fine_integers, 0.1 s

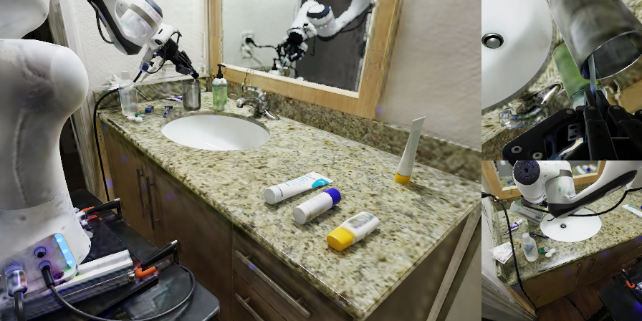R 685 383 144, 66 -28 -70, 65 68 35, 6. Camera -98 -579 373, 66 61 -43, 68 -73 2
68523,38272,14363,10151,21082,537,600

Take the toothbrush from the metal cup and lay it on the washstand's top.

67915,37245,19744,9937,21213,668,0
